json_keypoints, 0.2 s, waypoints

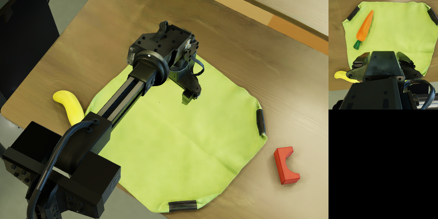R 337 31 115, 7 3 -100, -12 -99 -4, 56. Camera 20 -152 846, 34 22 -92, 54 -84 0
{"arm": {"points": [328.3, 26.9, 234.4, 341.3, 68.5, 116.3, 331.8, -6.9, 113.1]}}

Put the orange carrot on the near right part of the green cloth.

{"arm": {"points": [351.4, 59.5, 219.8, 366.9, 98.4, 101.2, 346.9, 25.1, 98.8]}}
